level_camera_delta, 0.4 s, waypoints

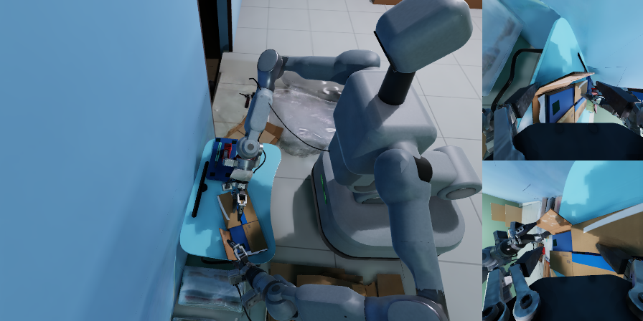R -20 1016 391, -16 61 -78, -21 75 63, 101. L -45 1029 260, -57 50 65, -16 -84 51, 101. Camera 1082, 0 83 55, 100 0 0

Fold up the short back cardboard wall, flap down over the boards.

R503507503502499499499 L498493503501501500501
